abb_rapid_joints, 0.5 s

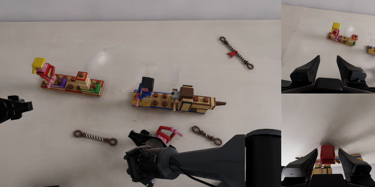R joints 67 113 -57 -36 55 -46, 173 -54 25, 42 -27 -87, 55 83 1, 64. L joints 8 55 -38 -3 47 4, 232 336 204, 56 7 -83, 12 -99 0, 52. Camera -4 8 698, 47 -1 -88, -2 -100 0
T_ROB_R: MoveAbsJ [67.2,112.7,-56.9,-35.5,55.5,-46.2], vmax, fine, tool0;
T_ROB_R: g_MoveTo 63.9;
T_ROB_L: MoveAbsJ [8.4,54.8,-38.2,-2.9,46.5,4.1], vmax, fine, tool0;
T_ROB_L: g_MoveTo 52.3;

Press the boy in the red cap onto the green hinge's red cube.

T_ROB_R: MoveAbsJ [67.0,112.7,-56.6,-35.6,55.1,-46.0], vmax, fine, tool0;
T_ROB_R: g_MoveTo 8.0;
T_ROB_L: MoveAbsJ [8.4,54.8,-38.2,-2.9,46.4,4.1], vmax, fine, tool0;
T_ROB_L: g_MoveTo 53.4;
